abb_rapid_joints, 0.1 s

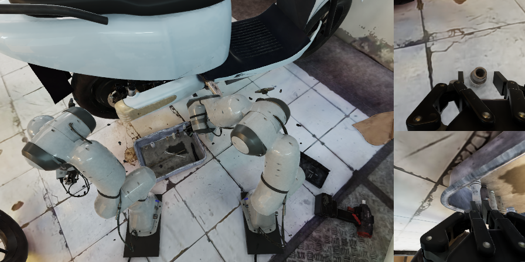R joints 38 19 5 -131 115 164 -138, 428 81 83, 24 59 -77, -92 38 0, 15. L joints 37 17 24 -147 113 150 19, 148 756 48, -26 66 -70, 94 35 -2, 55. Camera -188 14 1208, 47 0 -88, -2 -100 -1
T_ROB_R: MoveAbsJ [37.8,19.0,4.8,-131.4,115.1,164.0,-138.0], vmax, fine, tool0;
T_ROB_R: g_MoveTo 15.2;
T_ROB_L: MoveAbsJ [37.4,16.7,24.2,-146.7,112.8,149.9,19.5], vmax, fine, tool0;
T_ROB_L: g_MoveTo 54.9;

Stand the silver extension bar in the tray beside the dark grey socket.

T_ROB_R: MoveAbsJ [37.7,21.4,4.3,-129.6,116.6,162.9,-140.4], vmax, fine, tool0;
T_ROB_R: g_MoveTo 0.0;
T_ROB_L: MoveAbsJ [38.8,21.4,23.6,-143.2,116.6,151.6,14.9], vmax, fine, tool0;
T_ROB_L: g_MoveTo 55.3;
